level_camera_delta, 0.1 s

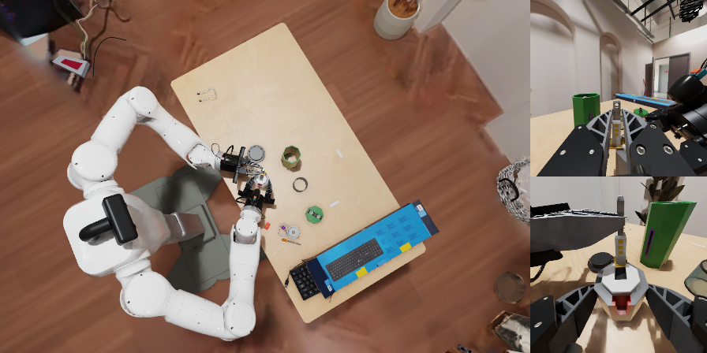R -15 1365 173, 22 49 84, 97 0 -26, 60. L -14 1285 205, 97 -10 -23, -23 0 -97, 12. Camera 1407, 0 99 14, 100 0 0

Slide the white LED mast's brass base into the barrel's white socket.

R500500500500500500486 L496501492499501500488
